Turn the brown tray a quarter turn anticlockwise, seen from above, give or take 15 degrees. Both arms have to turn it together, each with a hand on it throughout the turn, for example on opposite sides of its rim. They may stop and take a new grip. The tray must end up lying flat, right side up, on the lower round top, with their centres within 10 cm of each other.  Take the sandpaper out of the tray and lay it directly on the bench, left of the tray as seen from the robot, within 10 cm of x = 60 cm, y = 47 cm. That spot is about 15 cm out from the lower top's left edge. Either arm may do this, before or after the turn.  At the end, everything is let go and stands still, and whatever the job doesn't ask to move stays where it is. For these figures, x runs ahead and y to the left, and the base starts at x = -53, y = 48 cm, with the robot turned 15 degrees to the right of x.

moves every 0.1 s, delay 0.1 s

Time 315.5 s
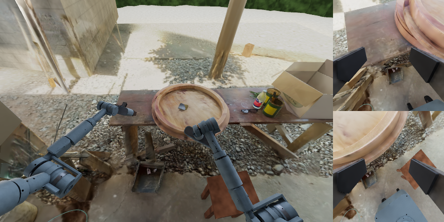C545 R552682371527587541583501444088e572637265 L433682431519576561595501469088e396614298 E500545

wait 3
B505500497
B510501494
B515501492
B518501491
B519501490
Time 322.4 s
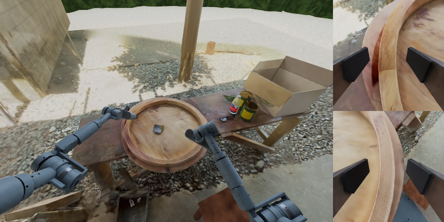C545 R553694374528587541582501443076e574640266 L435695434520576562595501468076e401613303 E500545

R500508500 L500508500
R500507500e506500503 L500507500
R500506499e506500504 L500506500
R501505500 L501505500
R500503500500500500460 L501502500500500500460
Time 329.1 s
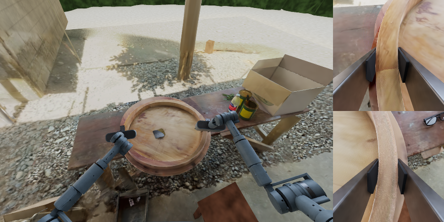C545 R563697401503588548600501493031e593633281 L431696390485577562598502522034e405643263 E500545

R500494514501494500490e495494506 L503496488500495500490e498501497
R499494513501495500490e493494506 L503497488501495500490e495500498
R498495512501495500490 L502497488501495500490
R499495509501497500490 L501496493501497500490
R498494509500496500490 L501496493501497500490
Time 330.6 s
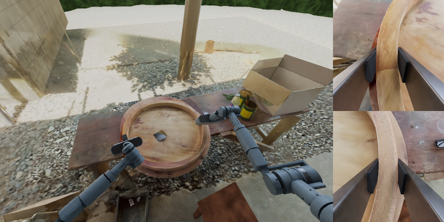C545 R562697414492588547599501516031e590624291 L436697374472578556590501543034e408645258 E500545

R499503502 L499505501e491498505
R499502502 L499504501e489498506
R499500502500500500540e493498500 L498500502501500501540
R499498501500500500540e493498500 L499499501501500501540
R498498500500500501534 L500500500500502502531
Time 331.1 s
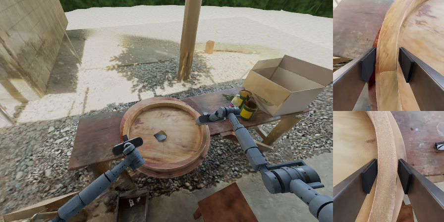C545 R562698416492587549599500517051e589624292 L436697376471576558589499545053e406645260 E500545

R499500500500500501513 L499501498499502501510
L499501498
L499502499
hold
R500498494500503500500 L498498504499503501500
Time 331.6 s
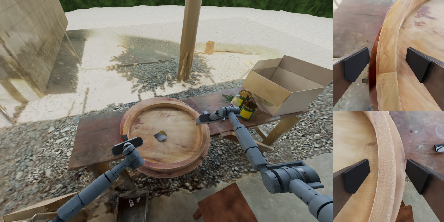C545 R562697417491587549598500517074e588624292 L436697376471576558590500544074e405645261 E500545

R500497489501505500500 L496497510499505500500
R500497487502505500500 L494496513499505499500
R501498486501506500500 L494496512499505500500
R501498487501506500500 L494496512499505500500
R501497487502505500500 L494497512499505500500
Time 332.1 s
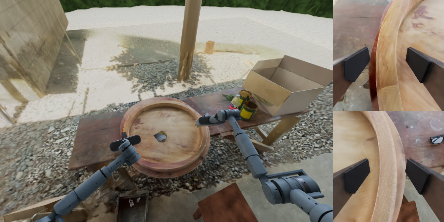C545 R563696411496586551600500507074e588629285 L434697381477578559593501536074e402644264 E500545

R501498490501504500500 L495497510500504500500
R500500490501504500500e493508487 L496498510500504500500
R499500487501505500500e492510484 L496499512499505500500
R497501485501506501500 L495498513499505500500
R499500487502505501500 L496498513499505500500
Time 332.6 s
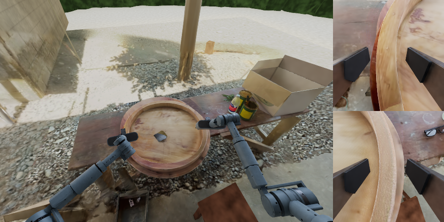C545 R563696404501585553600500497074e586635278 L432696387483579559596501527074e397642268 E500545

R499500486501505500500 L496499513499505500500
R499500486501506500500 L496498513499505500500
R498500491501504500500 L496498509499504500500
R498500490501504500500 L497498510500504500500
R498499488501505500500 L498499512500505500500
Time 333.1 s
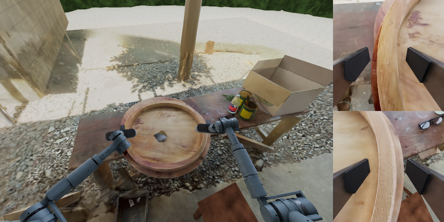C545 R563696398507584554599501487074e584639271 L431696393488580559598501518074e394639272 E500545

R497501486501505500500 L497499513499505500500
R497500487502505500500 L497499513499505500500
R497500487501505500500 L498498514499505500500
R496500486501506500500 L498498513499505500500
R497499490501504500500 L498498510499504500500
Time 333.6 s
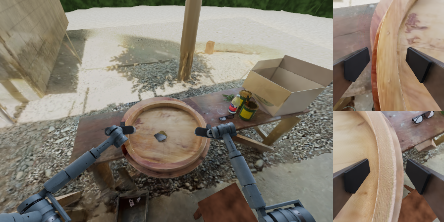C545 R562696391513582555597501477074e581641265 L431697399494581558600501509074e391635278 E500545

R496500490501504500500 L498499510499504500500
R496500489501505500500 L499498513499505500500
R495500487501505500500 L499498513499505500500
R495500487502506499500 L499498514500505500500
R494500487501505499500 L499498514500505500500
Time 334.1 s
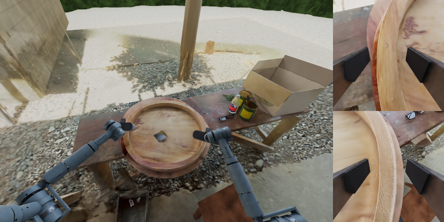C545 R561696384519581555594501467074e578643259 L430697405500582557600501499074e389631283 E500545

R494500487501505500500 L499498513499505500500
R496500491501504500500 L499498510499504500500
R495500491501504500500 L500498510499504500500
R494499489501505500500e499501496 L501498512499505500500
R493500488501505500500e499501496 L501497514500505500500
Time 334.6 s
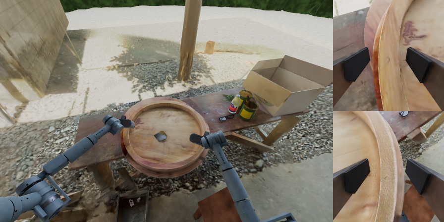C545 R557696377525580554590501457074e573644254 L430697412505584554599500490074e389626290 E500545

R493499489501505499500 L501498514499505501500
R493500488501505499500 L501498513499505501500
R493499490501505500500 L502497512500505500500
R495500491501504500500e501501499 L501498510499504500500
R494500493501503500500e503501501 L501499509499503500500
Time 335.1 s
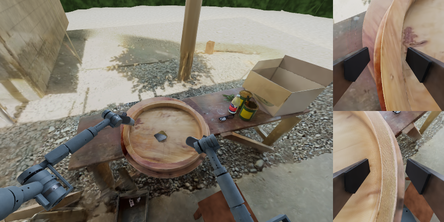C545 R555696372530579553586501449074e570644252 L430697418509585552598501481074e390620296 E500545

R496501494501503499500 L502499509500503500500
R496501494501503499500 L502500507500503500500
R495501494500503500500 L502499507500503500500
R495501496e503500503 L501499506500503500500
R496501496501502500500e506500504 L501499505
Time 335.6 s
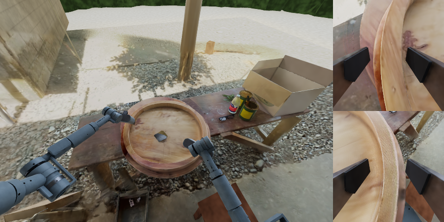C545 R553697368534578552583501444074e570644252 L431698422512585551597501476074e392616300 E500545

R498500497 L501499505499502500500
R498500497500502499500 L501499505
R497500497 L501498505500501500500
R497500498501501500500 L501499504500502500500
R498500498e506500504 L501499504
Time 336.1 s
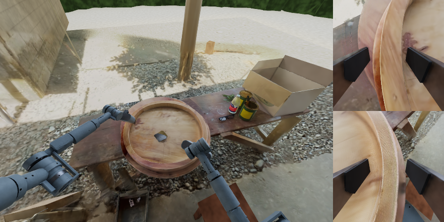C545 R552698366537578551581500441074e570644252 L432698424513586550596501472074e395612303 E500545

R498500498500501500500e507500506 L501499504
R499499499 L501499503500502500500
R499500499500501500500 L501499503
R498501498 L500498503
R498500498501501500500 L501498503500501500500
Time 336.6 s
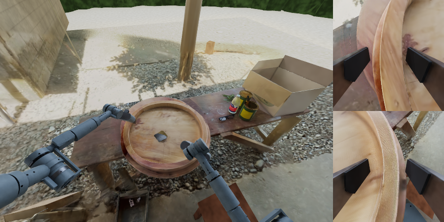C545 R551698365538578551580501440074e571644253 L432699425514586549595501470074e396610305 E500545

R498500498501502500500e505500505 L501499503
R498500498e506499507 L501499503500501500500
R499499499 L501499503
R499500498500501500500 L500499503500501500500
R498500498 L501499503500502500500
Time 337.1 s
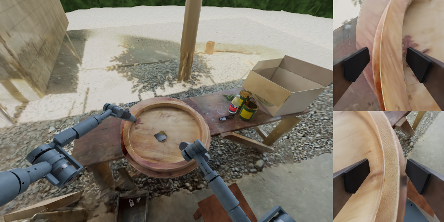C545 R550698363539577550579501438074e572644254 L433699426515586548595501469074e398607307 E500545

L500498502
L500498501
Re504499505
Re504499505
hold
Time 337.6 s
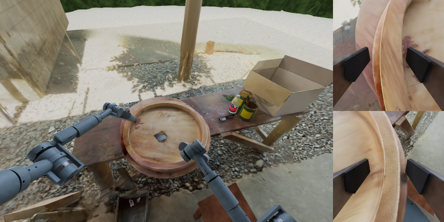C545 R549698363539577550578501438074e572644255 L433699427516586548595501467074e399606308 E500545

hold
hold
hold
R500499501500501500460 L500499501500500500460
R500499501500501500460 L500498501500500500460
R500499500501500500460 L500498501501500500460
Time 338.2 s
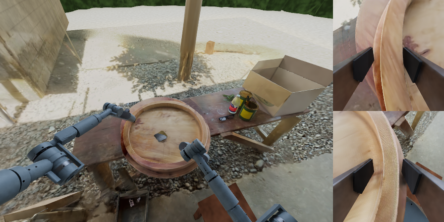C545 R550698363539577550578501437048e573644255 L433699427516586548595501467048e399606308 E500545

R500500500501500500462 L502499500501500500461
R499499501500500500474 L499499500500500501467
R499499501500501501474 L499499501500500501467
R499499501501501501474 L500498501500500500467
R500494500 L500493500
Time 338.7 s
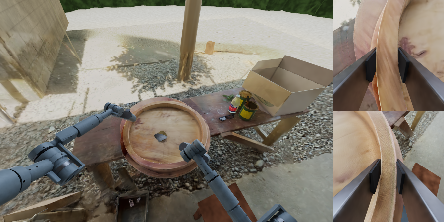C545 R550698362540577550579499438027e573644255 L434699427516586548595500468034e399606308 E500545

R500489500 L500488500
R500487501 L499487501
R500485502 L500485502
R500489503 L500488503
R500493504e503498506 L500492504
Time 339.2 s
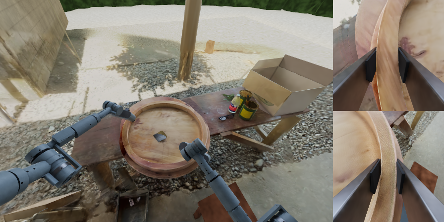C545 R549696360539579548579498439027e573644254 L434697424515588546595500468034e397608306 E500545

R501494503e504498506 L500493503
R501494504 L500493503
R500495504 L500494503
R501495503 L500493503
R501495502 L500494502
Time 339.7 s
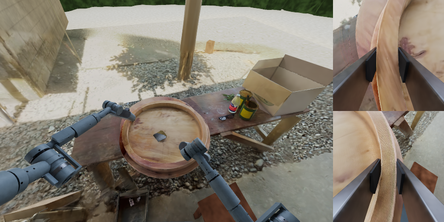C545 R549696360539578548579498439027e574644255 L433696425515587546595500468034e397608306 E500545

R500495503 L500495502
R500496502 L500495502
R500497502 L500495502
R500497502 L500496501
R500496501 L500496501
R500497501 L499495502
R500497502 L500495502
R499497502 L500496501
R499497502 L499496501
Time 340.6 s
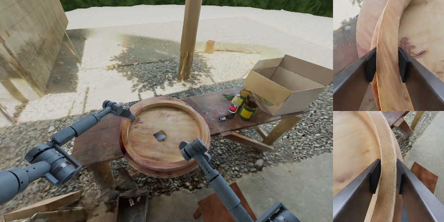C545 R550696360539578548579498438027e574644255 L434696425516587546595500468034e397607307 E500545

R500497501 L499496502
R500497501 L500495501
R500497502 L500495501
R500497502 L499496502
R501497506500498500490 L498496498501498500490
R504497510500497500490 L497495495501496500490
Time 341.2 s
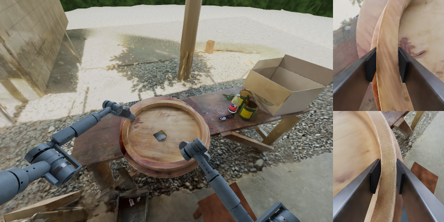C545 R550696361539578548579499439027e574644256 L434696425515587547595501468034e397608306 E500545

R506496513501495499490 L495497493500495500490
R505496514501495500490 L495496493500495500490
R506497514500495500490 L496496493501495499490
R506496515500495500490 L496497492501495500490
R506496514500495499490 L495498491500495500490
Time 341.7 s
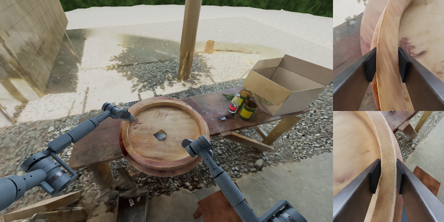C545 R552696367535578551584499445027e579644258 L431695421511587548597501477034e393614302 E500545

R505496514501495499490 L496496492501495500490
R504497512501496500490 L497496495501497500490
R504497511500496500490 L497497494500497500490
R504496514500495500490 L496496493500496500490
R504496515500494500490 L497497492501495500490
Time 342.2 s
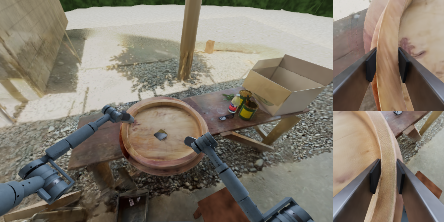C545 R555696373531578554588499452027e583644260 L429695417507587549599500485034e391618298 E500545

R504496515501494499490 L497496492501495500490
R504496515501495499490 L498496492500495500490
R504496515500495500490 L497497493500496500490
R504496513500495500490 L498496494501497500490
R503496513500495499490 L498496493501496500490
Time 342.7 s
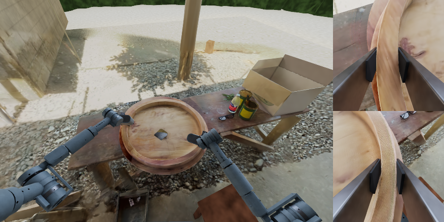C545 R557696380525578557592499460027e587643264 L428695412503587549600500494034e390622294 E500545

R503496515500495499490 L498497493501496500490
R503496516501495500490 L498497492500496500490
R503496515501495500490 L498496492500495500490
R503496515500495499490 L499496493501495500490
R502495516500494499490 L499497492501496500490
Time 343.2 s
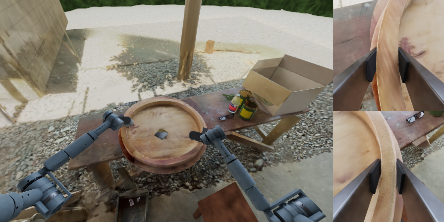C545 R558696387520578559595499468027e590641267 L427695408498587549600500503034e390625290 E500545

R502495514501495500490 L499497493500496500490
R502496513501495500490 L499496494500496500490
R501496515500495499490 L500495494501496500490
R501495516500494499490 L500496493501496500490
R501495516501494500490 L500497492500496501490
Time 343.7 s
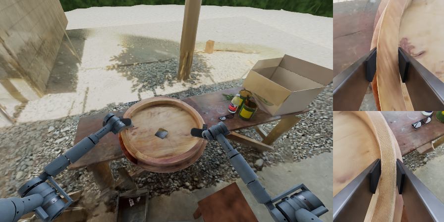C545 R558696394515578560597499476027e592639271 L426695403494587549599500512034e390628287 E500545

R501495516501495499490 L500497492500495501490
R501495516500495499490 L500496493501496500490
R501495514500495500490 L500496493501497500490
R500495514501495500490 L500496493500496500490
R500495515501494499490 L501497493500496500490
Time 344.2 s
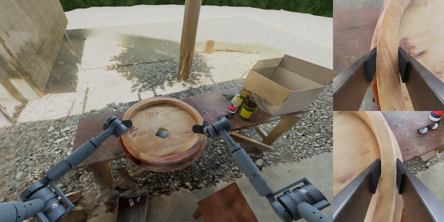C545 R559696401510579561599500485027e594637276 L427695399490587548598501520034e392631284 E500545

R500495516500494499490 L502496493501496500490
R499495516500494500490 L501496493501495501490
R499495516501495500490 L501497493500496501490
R500495516501495499490 L501496493501496500490
R499495515500495499490 L501496494501496500490
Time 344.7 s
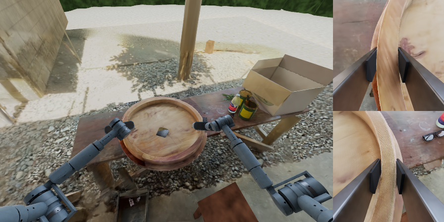C545 R559696408504578562600500494027e595634280 L428695395485587547596501529034e395633282 E500545

R498494515500495500490 L502497494500496500490
R498494516501494500490e493494507 L503496494500496500490
R498495516501494499490e492493507 L503496493501496500490
R497495515501495500490 L502496493501496501490
R497494516501494500490 L502497493500496500490
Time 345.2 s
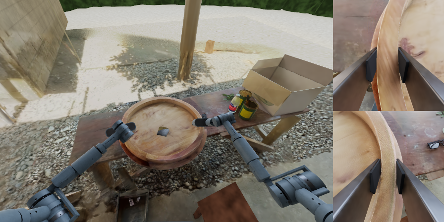C545 R559696415499578562600500502027e594630285 L429695391481587546593500537034e398634280 E500545

R497495516500494499490 L503496493500496500490
R498494515501495499490 L502496494500496501490
R498495512501496500490 L502497496501497500490
R498496509500496500490e491494505 L502499497501498500490
R498499506e489497501 L500502498
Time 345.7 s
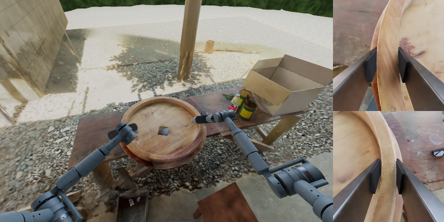C545 R558696422494579562600500510027e593626290 L431695387478587545590500544034e401636278 E500545

R497503503 L499504500
R498504502 L499505501
R498503502 L499504501
R498500501501500500540 L499500500500501501540
R500500500500500500540 L500500500500500500540 B500500500
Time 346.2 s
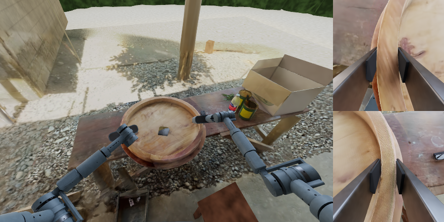C545 R558697424493577563600501509032e590625291 L430698387478587545590500544038e401636278 E500545

R500500500500500500538 L500500500500500500531
R499501500500500500517 L499500499500501501510
R499502499500497498500
R499501499500497498500
R499501498500497497500
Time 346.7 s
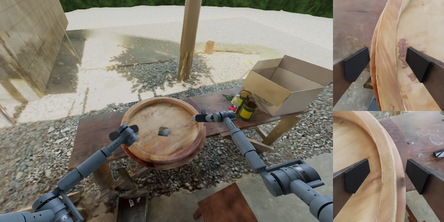C545 R558695426493576564600505504074e589625291 L431697388478586546591501542074e402636278 E500545

R499501499500496497500
R499501499500496498500
hold
hold
hold
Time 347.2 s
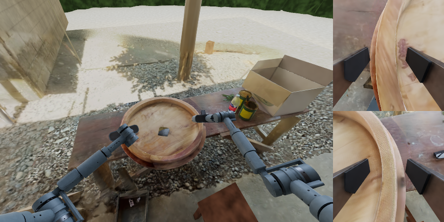C545 R558696425493576564600503507074e589625291 L431697388478586546590501543074e402636278 E500545

hold
R499493501500500500514 L500493500500500500514
R499487501500500500514 L500487500500500500514
R499485501 L500485501
R500486501 L499485501
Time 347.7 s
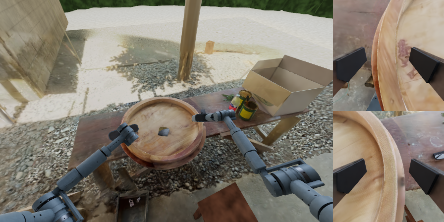C545 R557693425493577564600503508089e590625291 L431694388477586545590501543088e402636279 E500545

R499486501 L499485501
R499486501 L500485501
R500486501e493500498 L500485501
R500489501e492501498 L499489501
R498495501 L500494501
